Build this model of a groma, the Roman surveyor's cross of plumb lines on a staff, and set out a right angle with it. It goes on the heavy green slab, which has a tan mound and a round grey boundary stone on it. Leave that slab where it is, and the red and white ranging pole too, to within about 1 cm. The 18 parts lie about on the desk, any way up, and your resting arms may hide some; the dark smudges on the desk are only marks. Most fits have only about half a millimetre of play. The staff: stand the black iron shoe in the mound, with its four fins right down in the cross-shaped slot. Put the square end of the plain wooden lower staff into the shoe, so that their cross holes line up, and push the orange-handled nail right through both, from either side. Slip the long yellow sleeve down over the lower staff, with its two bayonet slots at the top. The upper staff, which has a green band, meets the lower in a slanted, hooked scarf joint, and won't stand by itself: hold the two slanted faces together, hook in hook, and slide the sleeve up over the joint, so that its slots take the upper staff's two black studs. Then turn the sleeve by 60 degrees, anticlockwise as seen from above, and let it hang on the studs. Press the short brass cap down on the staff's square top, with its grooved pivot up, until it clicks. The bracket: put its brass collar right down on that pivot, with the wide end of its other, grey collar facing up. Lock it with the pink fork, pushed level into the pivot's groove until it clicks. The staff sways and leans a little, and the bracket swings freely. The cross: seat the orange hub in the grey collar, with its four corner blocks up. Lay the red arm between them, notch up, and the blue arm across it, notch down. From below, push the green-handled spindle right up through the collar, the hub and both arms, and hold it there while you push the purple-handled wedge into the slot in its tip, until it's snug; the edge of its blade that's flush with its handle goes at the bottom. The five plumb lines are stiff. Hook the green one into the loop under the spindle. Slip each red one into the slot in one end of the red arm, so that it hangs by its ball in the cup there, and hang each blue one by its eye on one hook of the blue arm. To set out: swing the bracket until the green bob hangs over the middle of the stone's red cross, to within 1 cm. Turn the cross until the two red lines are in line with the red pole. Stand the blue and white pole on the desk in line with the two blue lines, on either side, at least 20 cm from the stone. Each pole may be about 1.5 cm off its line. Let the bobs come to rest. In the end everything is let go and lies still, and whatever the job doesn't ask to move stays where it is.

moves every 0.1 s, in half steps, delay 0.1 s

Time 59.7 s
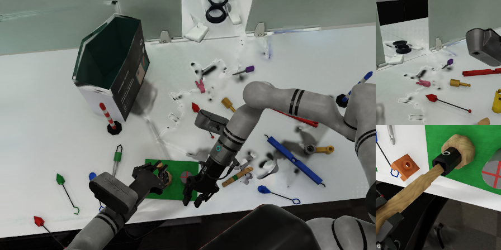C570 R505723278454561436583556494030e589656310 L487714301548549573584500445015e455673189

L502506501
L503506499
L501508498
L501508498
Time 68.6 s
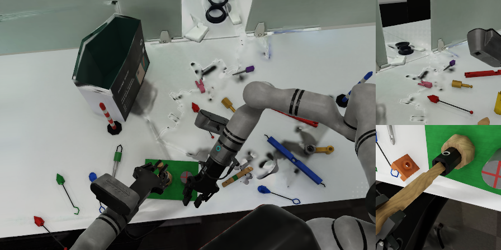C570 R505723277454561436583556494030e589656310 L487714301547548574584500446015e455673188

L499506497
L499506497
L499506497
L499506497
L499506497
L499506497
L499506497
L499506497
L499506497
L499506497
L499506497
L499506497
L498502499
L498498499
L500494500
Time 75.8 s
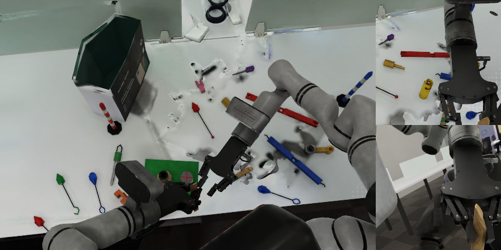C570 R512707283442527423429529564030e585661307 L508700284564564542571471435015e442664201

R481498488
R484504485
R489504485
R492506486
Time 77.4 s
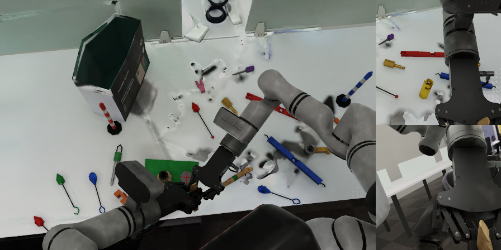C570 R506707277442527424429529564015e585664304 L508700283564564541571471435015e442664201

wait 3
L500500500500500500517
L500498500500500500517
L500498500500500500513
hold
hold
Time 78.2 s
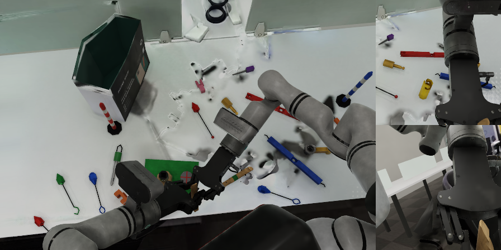C570 R506707277442527423429529564015e585664304 L509700283564564541570471435030e442664201

hold
L486488492
L472474483
L465472480
L465474478
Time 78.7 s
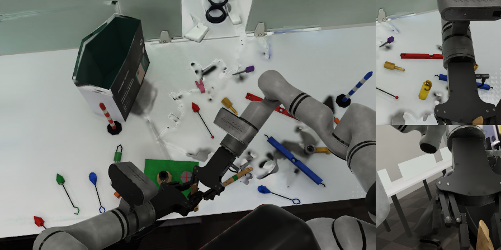C570 R506707277442527423429529564015e585664303 L506696282565564542570471435030e440662199

R487504512507508498490 L456506481503502503500
R476508525511518498490 L447538482508504507500
R477508528513520501490 L450546485504502506500
R479510528513520499490 L454542487505502504500
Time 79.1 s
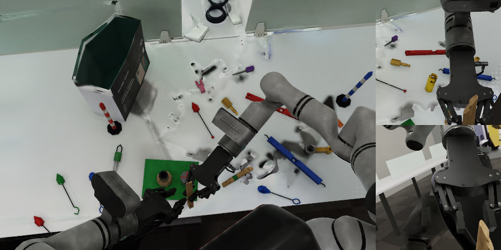C570 R502708279436531430435526571015e589665302 L497698278564564542569477431030e438661193

R473510531514520497490 L447546486507502503500
R476508529513518499490 L449542487507500503500
R476508529513520499490 L452542486507500505500
R475510531513522499490 L448544485509502505500
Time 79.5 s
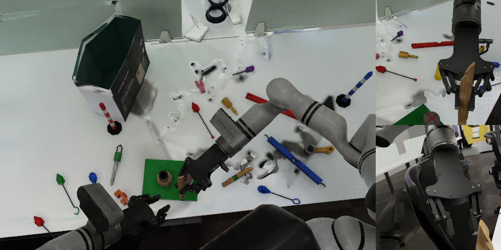C570 R497710285428538442446520581015e594666298 L487707275563563545567484428030e440662187

R479508528513518499490 L452542486505500504500
R477508526513518499490 L452542486506502502500
R473510526515520499490 L448544485509504504500
R476510523511518498490 L454542485505500504500
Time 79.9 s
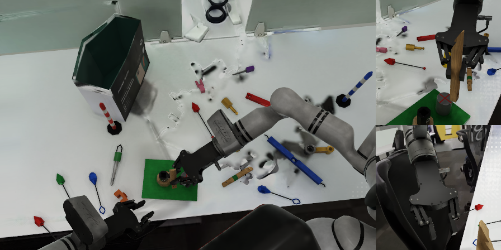C570 R492712291421544458459512590016e598668295 L477715273562563547565492425030e441663184

R480508520511516498490 L464536487506502502500
R480506520511514500490 L466532489506502502500
R483506517509512499490 L469528491504500501500
R486506514506510500490 L479520494504502501500
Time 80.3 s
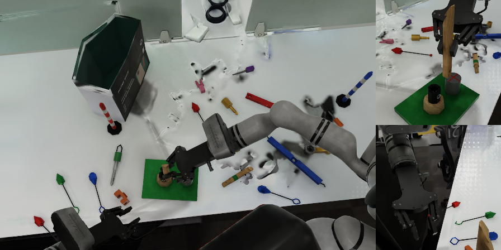C570 R487714295417548471470506595016e600669291 L468723270561562549564498423030e442663183

R488504508506506500490 L482516495504502501500
R494502504 L490510498
R495504502502504501490 L497504497
R494510504
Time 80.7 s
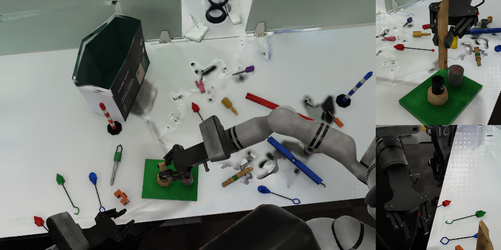C570 R485715297416549476474503597016e600670290 L465726269561562550563500423030e442664184

R495514502503502499490
R495514507503504499490
R494512504502504501490
R496512505502504501490
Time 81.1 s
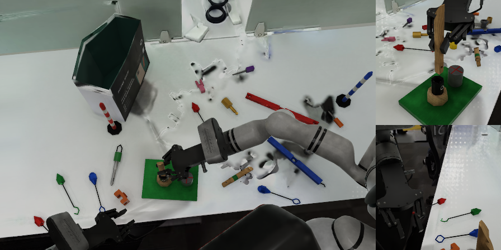C570 R484717298416550479476502597016e599671289 L465726269561562550563500423030e442664184

R497508501
hold
hold
hold
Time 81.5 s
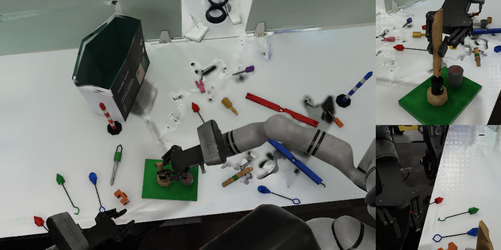C570 R484719298415549481478501598016e599671288 L465726269561562550563500423030e442664184

hold
R502508501
R504512501
R502510501
R500508500
R500510500
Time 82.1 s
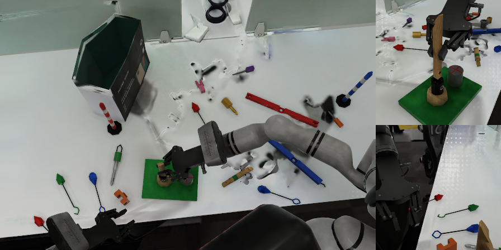C570 R484721299415550481478500598016e598672287 L465726269561562550563500423030e442664184

R500508500
R500506500
R500504500
R499506502
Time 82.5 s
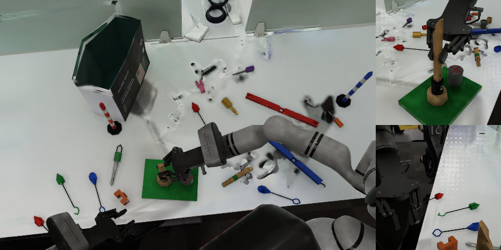C570 R484723298415549481478500598016e598672287 L465726269561562550563500423030e442664184

hold
hold
hold
hold
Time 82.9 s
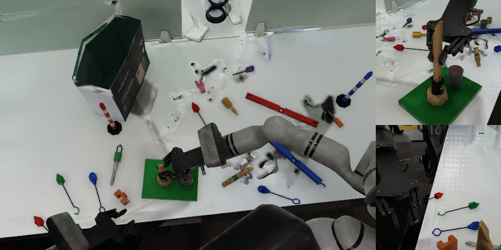C570 R484724298415549481478501598016e597673286 L465726269561562550563500423030e442664184

R500508500499500502508
R500516500
R500510500
R500508500
R500512500
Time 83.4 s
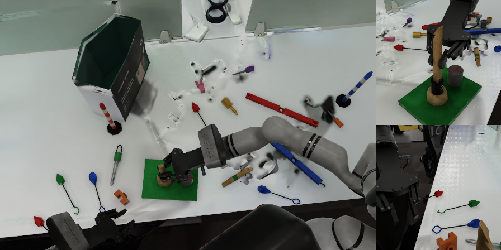C570 R484726298415549480478500598016e596673286 L465726269561562550563500423030e442664184

R500512500
R500510500
R500512500
R500514500
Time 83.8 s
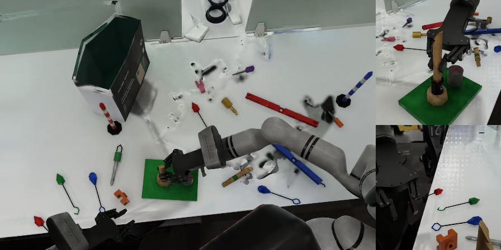C570 R484728299415549481478501598016e596674285 L465726269561562550563500423030e442664184

R500508500
hold
hold
hold
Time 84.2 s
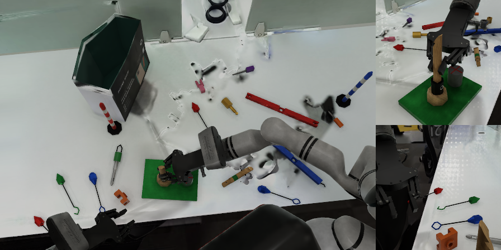C570 R484729298415548480478501598016e595674284 L465726269561562550563500423030e442664184

R501502498502500501515
R501502498502500501515
R500498500499500502510
hold
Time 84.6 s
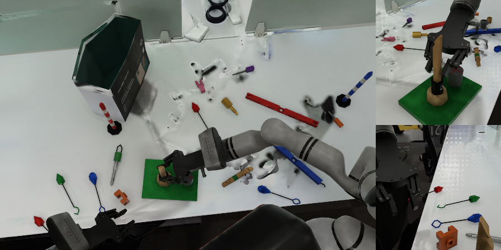C570 R484730298415549481478500598029e595674284 L465726269561562550563500423030e442664184

R498496499
R496494499
R498494499
R498494499
R498494499
R498496499
R498496499
R498496499
R498496499
R498496499
R498496499
R516486504
R531478508
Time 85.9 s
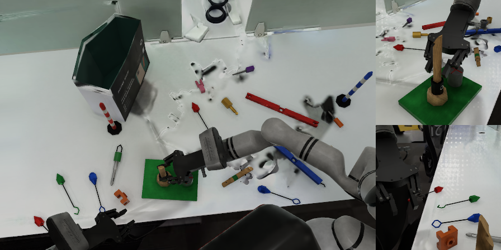C570 R485730298415548480478500597030e596674284 L465726269561562550563500423030e442664184

R543478512
R543476512
R554482521508490497500
R564490529515478493500
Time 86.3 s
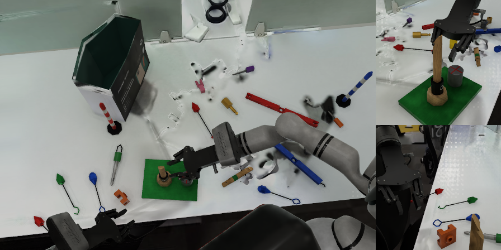C570 R493725300415548479476499597030e602672285 L465726269561562550563500423030e442664184

R546494526511482493500
R544494525511482493500
R557492526515476493500
R544494525513484494500
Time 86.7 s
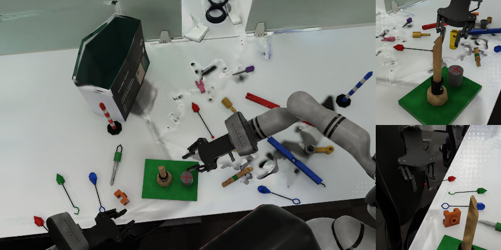C570 R504724305421555472461491592030e605666292 L465726269561562550563500423030e442664184

R545496523513482494500
R557496526515476493500
R543494527513484494500
R544494525513482494500
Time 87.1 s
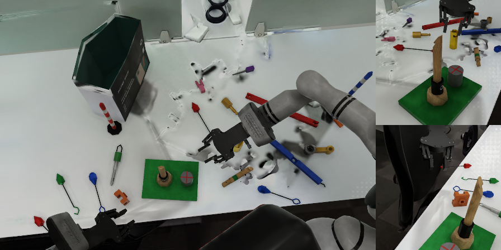C570 R514724310428561467448484584030e606661298 L465726269561562550563500423030e442664184

R556496528515476493500
R543498527513484494500
R542498525513482494500
R556500528515476493500
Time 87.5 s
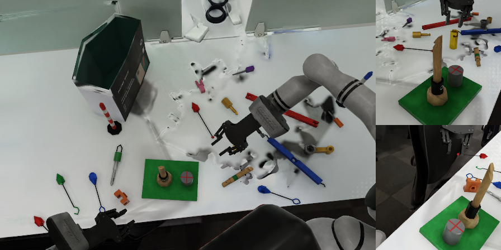C570 R523724315435567464438480576030e607656303 L465726269561562550563500423030e442664184

R545500523511484493500
R545502523511484493500
R557504526515476493500
R545502523513482494500
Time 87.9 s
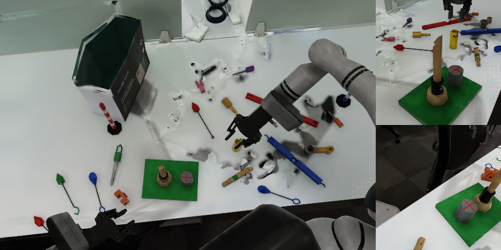C570 R535724320444574462425475561030e606651307 L465726269561562550563500423030e442664184

R545502523513482494500
R558506528516476491500
R545504523512484492500
R543504523511484493500
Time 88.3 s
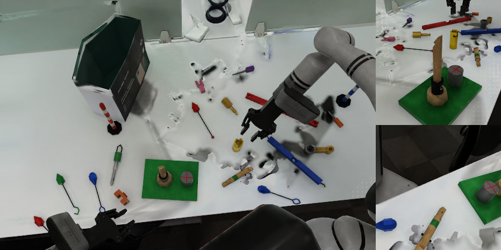C570 R545726325454580462416473547030e605647311 L465726269561562550563500423030e442664184

R558508526515476493500
R547506522511484493500
R545506523511484493500
R556510528515476493500
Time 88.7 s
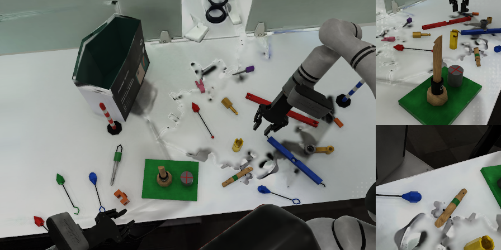C570 R555727330462585464409473532030e605644312 L465726269561562550563500423030e442664184

R545506523513482494500
R545506523513484494500
R555512530516478491500
R546510526512484492500
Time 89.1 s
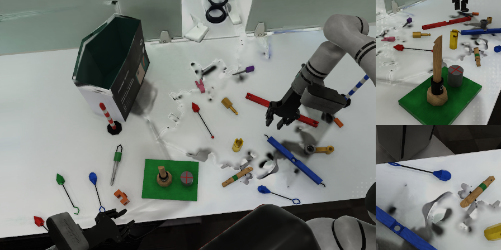C570 R565729335471590468404475514030e605641313 L465726269561562550563500423030e442664184

R544510525513482494500
R555514530517476494500
R546510524513484494500
R546512524511484493500
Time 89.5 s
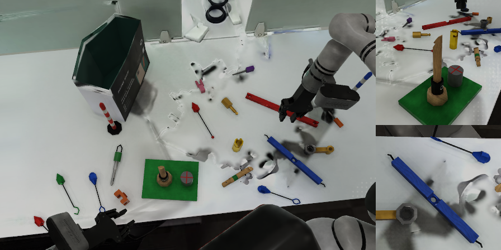C570 R575732340480594474402478498030e606640314 L465726269561562550563500423030e442664184

R557518530515478493500
R546512524514484492500
R547514522514484492500
R555520530515478493500
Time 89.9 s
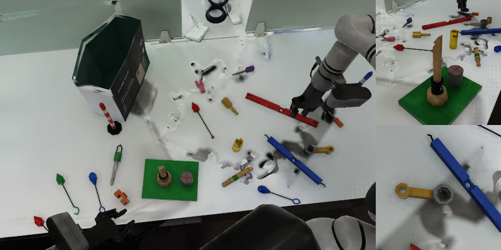C570 R585735346487597481403484482030e608639313 L465726269561562550563500423030e442664184

R549516523511484493500
R545516522513484494500
R548518525515480495500
R550518521511484493500
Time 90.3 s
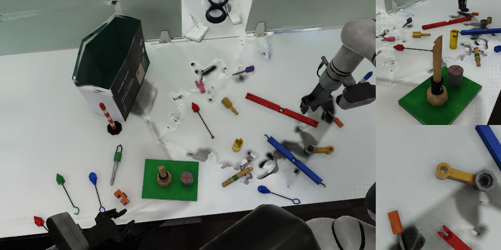C570 R594739351493599489406490467030e610639311 L465726269561562550563500423030e442664184

R527510513506492496500
R522508510505494498500
R522510510507490498500
R522512509508492497500
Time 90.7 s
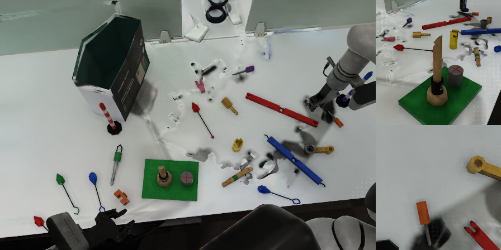C570 R601741354497600494409495459030e612640310 L465726269561562550563500423030e442664184

R519508507505494498500
R517506506503494497500
R514506508503494497500
R512506507503494499500
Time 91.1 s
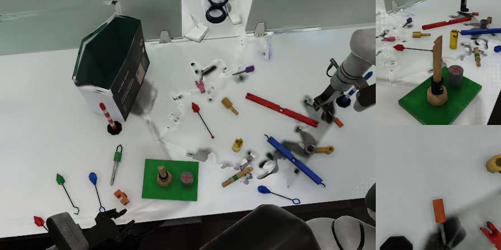C570 R605742356499600498411498454030e613640309 L465726269561562550563500423030e442664184

R513506505503496499500
R509506504504496500500
R506504502
hold
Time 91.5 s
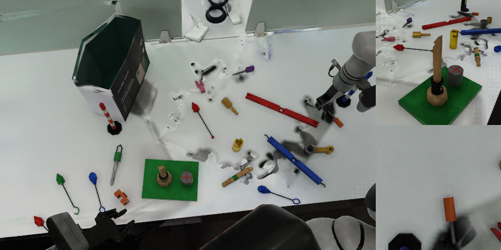C570 R607743357500600500413500451030e614641309 L465726269561562550563500423030e442664184

hold
hold
R522504483500496500500
R546506464500492500500
R549506461
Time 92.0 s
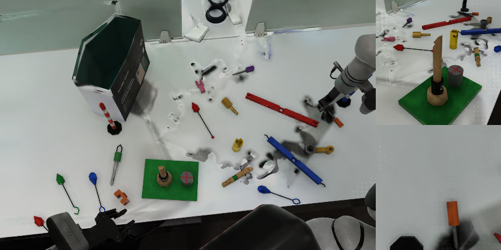C570 R608744356499600500414500449030e615641307 L465726269561562550563500423030e442664184

R545508466500496500500
R538508467500492500500
R538508467
R525506480500496500500
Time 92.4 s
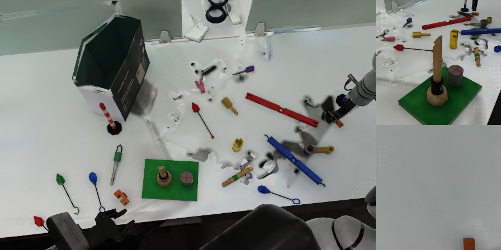C570 R619746347500600500416500445030e623640301 L465726269561562550563500423030e442664184

R514514490
R506520496
R500522496
R498518495
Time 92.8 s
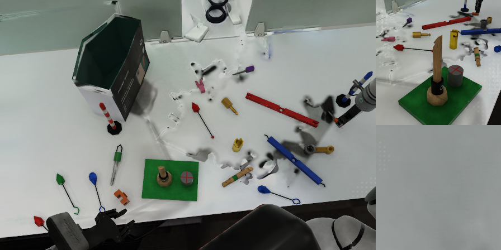C570 R622748345501600500417501444030e624641299 L465726269561562550563500423030e442664184

R498516495
R500514496
R499514497500498500492
R498514499500498500492
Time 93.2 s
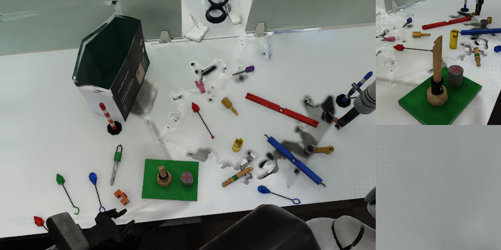C570 R623751344500600500417500444029e623643298 L465726269561562550563500423030e442664184

R496512499500500500495
R496506499499500502477
R496502499499500502477
R496502500500500500488
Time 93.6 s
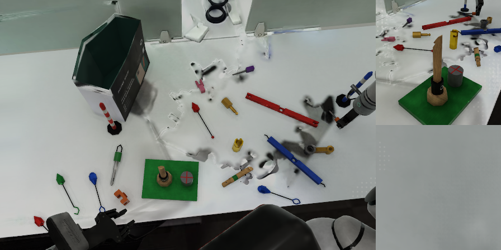C570 R623753344500600500418500443013e622644299 L465726269561562550563500423030e442664184

R494502500500500500488
R496500500500500500488
R496500499
hold
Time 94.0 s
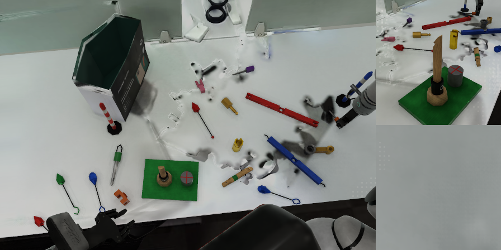C570 R623753344500600500417500444013e622644299 L465726269561562550563500423030e442664184

hold
hold
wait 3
R500470500 L512502507493494491500
R500440500 L524502511488486481500
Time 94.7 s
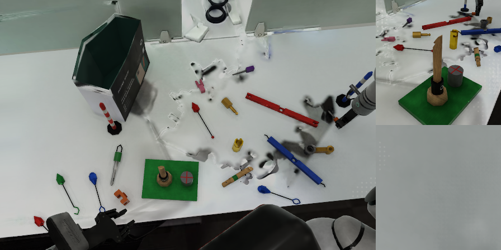C570 R622752344500600500417500444013e623643298 L465726269561562550564498424030e442664184

R506438502 L525500512492488482500
R485446507503486503490 L526502510490488481500
R462446509504476506490 L530502511486484475500
R469462508503482503490 L524502509490488481500
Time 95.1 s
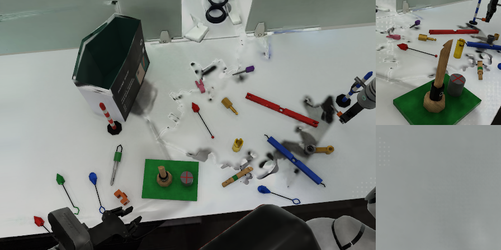C570 R620742345499600501420500440013e627636297 L470726271564558551570485430030e444665186

R464478510503478503490 L525502512490488481500
R446486512506468507490 L531502514486482475500
R434486516507464509490 L537502516485480473500
R434486516507464509490 L537502514485480471500
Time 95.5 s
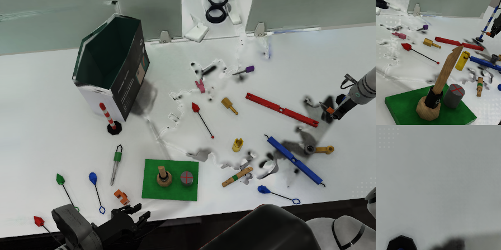C570 R610736347495600504436499424013e628633297 L476726274567551554574464443030e447668187

R430488514508464507490 L537502514485480471500
R429490513510464508490 L537504514484480470500
R429494512510464508490 L537502516484480470500
R429496507509464510490 L537502516483480472500
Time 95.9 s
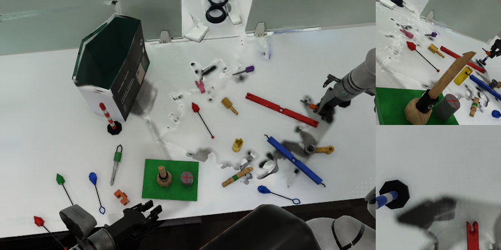C570 R596734349488599507458502409013e627633299 L483727277569543559571442459030e452672187

R425496506509464510490 L537502516485480473500
R424498503510466508490 L537502516485480471500
R422498502510464508490 L537502514485480471500
R423500501510464508490 L537502514485480471500
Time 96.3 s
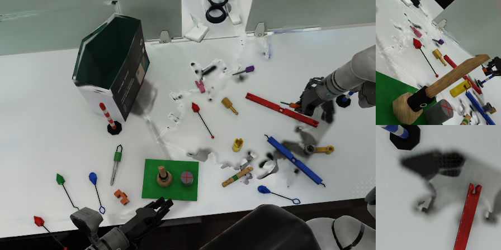C570 R582733350480597510484507402013e625635300 L490727280568536564561424478030e458675186

R452500501506480507490 L524500509491488484500
R451500499506480507490 L522500510491488484500
R437500497511472506490 L527500514488484476500
R449498498507480505490 L524500509491490484500
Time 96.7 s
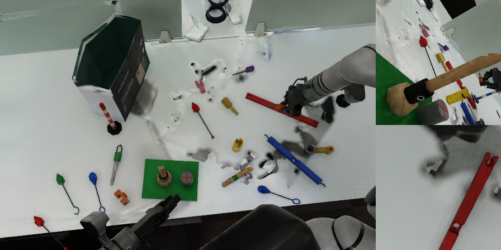C570 R570733350474596511503512401013e623637302 L495728283565531569550414492030e463677185

R450500496507480505490 L522502510491488484500e508502490
R438502494511470506490e484526503 L527502514488482476500e516502487
R449500493506478507490e487522501 L519502507489488483500
R449500493506482507490 L520500510491488484500
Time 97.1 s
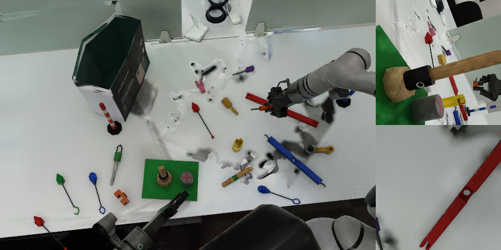C570 R560733349468594512520519404013e620641303 L500728285563528573537407503030e467678184

R434502492512472509490 L529498513487484478500
R447500493508480507490 L524498509491488484500
R450502492507482505490 L522500510491488484500
R436502488512472507490 L527502514488482476500e512500492
